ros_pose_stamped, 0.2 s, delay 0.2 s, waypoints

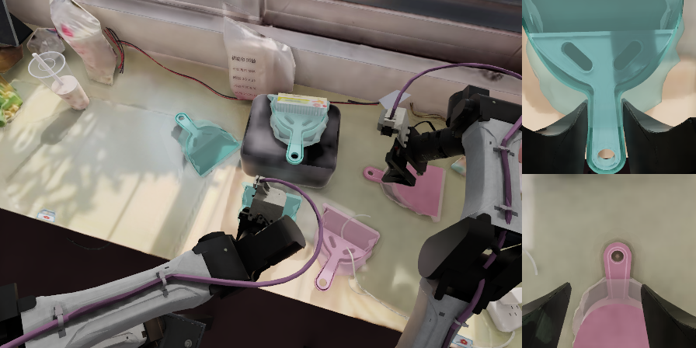R 488 -193 83, 5 60 -80, 99 -13 -3, 69. L 240 58 62, 62 0 -79, -1 -100 -1, 30. Camera 101 14 702, 41 12 -90, 28 -96 0
right_pose: {position: {x: 0.4877, y: -0.1930, z: 0.0827}, orientation: {x: -0.717, y: -0.621, z: -0.227, w: 0.218}}
right_gripper: {position: 0.0691}
left_pose: {position: {x: 0.2399, y: 0.0578, z: 0.0620}, orientation: {x: -0.945, y: 0.007, z: -0.327, w: 0.002}}
left_gripper: {position: 0.0303}

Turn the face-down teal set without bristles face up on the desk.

right_pose: {position: {x: 0.4967, y: -0.1884, z: 0.0687}, orientation: {x: -0.706, y: -0.635, z: -0.228, w: 0.216}}
right_gripper: {position: 0.0696}
left_pose: {position: {x: 0.2413, y: 0.0603, z: 0.0560}, orientation: {x: -0.944, y: 0.002, z: -0.331, w: 0.009}}
left_gripper: {position: 0.0000}
